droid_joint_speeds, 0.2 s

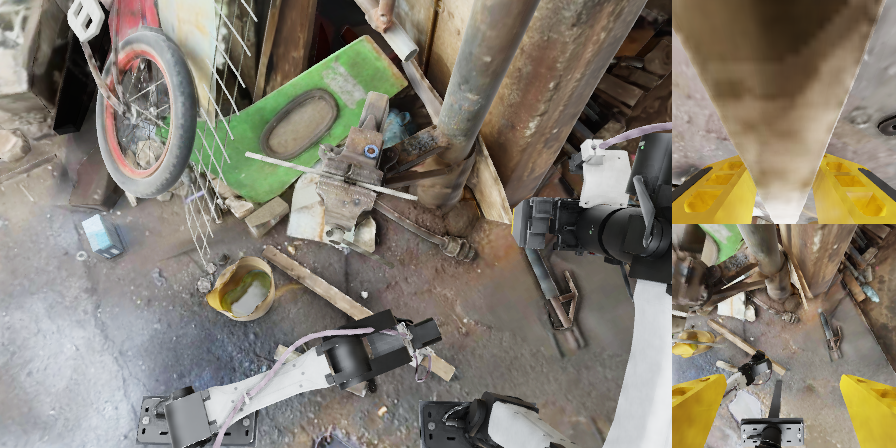R joints -14 77 97 -84 -5 -11, 274 -300 707, 45 -1 -89, -2 -100 0, 94. L joints -68 180 104 -9 -15 54, 203 -130 70, 29 1 -96, -82 52 -24, 38. Camera 50 7 1269, 36 1 -93, 2 -100 0

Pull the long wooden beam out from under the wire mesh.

[0.00, 0.00, 0.00, 0.00, 0.00, 0.00, 0.00, -0.02, 0.15, 0.10, -0.06, 0.05, 0.02, 1.00]
